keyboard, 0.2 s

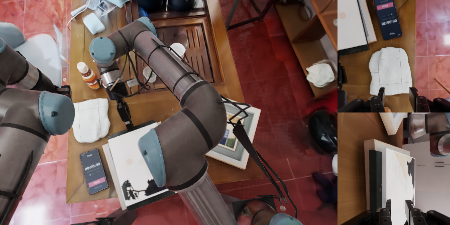R -149 764 185, 31 41 -86, 10 -91 -40, 26. L -350 619 229, 0 100 1, -99 0 -13, 43. Camera 851, 0 95 30, 100 0 0

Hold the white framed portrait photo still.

R> a2 r13 w6 x1
